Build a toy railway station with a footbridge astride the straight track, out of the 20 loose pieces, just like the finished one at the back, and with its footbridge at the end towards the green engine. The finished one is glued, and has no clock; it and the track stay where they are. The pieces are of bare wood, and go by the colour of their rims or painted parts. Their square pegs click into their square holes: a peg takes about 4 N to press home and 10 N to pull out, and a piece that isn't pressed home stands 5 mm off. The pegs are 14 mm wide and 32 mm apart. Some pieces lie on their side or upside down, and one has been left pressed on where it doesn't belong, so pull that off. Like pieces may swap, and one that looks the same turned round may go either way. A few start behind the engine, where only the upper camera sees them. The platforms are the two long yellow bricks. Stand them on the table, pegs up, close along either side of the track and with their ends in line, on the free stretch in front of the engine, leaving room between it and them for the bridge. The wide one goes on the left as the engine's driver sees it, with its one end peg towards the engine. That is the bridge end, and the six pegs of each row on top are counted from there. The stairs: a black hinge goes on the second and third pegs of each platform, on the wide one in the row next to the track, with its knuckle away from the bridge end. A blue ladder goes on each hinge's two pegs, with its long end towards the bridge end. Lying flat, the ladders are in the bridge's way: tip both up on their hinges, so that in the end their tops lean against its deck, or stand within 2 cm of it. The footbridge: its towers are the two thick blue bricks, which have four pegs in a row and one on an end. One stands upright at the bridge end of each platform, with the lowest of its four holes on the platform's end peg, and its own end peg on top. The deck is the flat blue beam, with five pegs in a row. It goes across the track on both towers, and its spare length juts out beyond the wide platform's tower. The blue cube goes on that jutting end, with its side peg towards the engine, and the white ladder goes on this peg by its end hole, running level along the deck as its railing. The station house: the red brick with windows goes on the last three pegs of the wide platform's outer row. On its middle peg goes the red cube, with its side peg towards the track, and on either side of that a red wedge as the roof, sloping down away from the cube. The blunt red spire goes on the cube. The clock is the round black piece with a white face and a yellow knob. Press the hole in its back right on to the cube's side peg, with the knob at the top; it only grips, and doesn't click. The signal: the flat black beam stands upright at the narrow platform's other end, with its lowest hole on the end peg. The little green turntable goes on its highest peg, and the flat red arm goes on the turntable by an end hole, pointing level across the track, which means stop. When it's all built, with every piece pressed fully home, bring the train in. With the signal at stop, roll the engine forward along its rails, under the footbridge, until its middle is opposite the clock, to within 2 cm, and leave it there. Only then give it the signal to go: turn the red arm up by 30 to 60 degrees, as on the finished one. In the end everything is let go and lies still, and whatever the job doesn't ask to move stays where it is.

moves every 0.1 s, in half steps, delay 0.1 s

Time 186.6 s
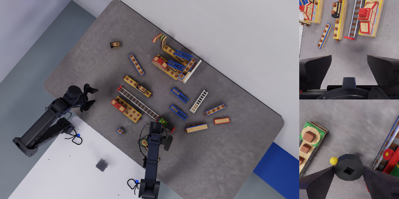C583 R507871241508600503537494593050 L422837295559576528468554422067

R482474513512518516490 L541480482514504482500
R480470517513520518490 L552480472515508479500
R480470517513518518490 L549478472515508479500
R480472517511518519490 L550476474511504477500
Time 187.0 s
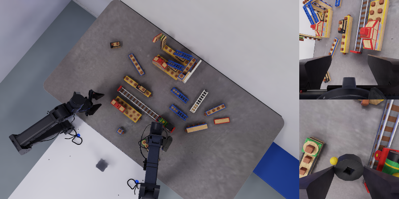C583 R504866244498599511548491587050 L431835289569566530469565431067

R479470518512518521490 L555474470510504476500
R480468520514520522490 L560474467507506473500
R478466521514518522490 L561470465503504473500
R479466522511518522490 L563470464501504474500
